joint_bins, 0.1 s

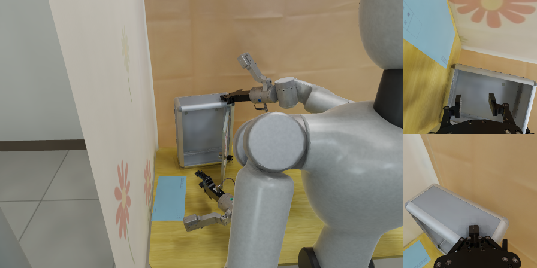R joints 57 2 -64 -75 57 31 -16, 564 234 296, 63 69 -36, 74 -67 0, 0. L joints 32 10 14 -103 -128 -37 -32, 347 323 90, 86 50 -12, -2 26 96, 46. Camera -440 351 804, 83 -3 -55, -4 -100 0

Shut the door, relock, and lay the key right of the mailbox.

128 128 128 128 128 128 128 0 137 134 133 125 135 134 118 168
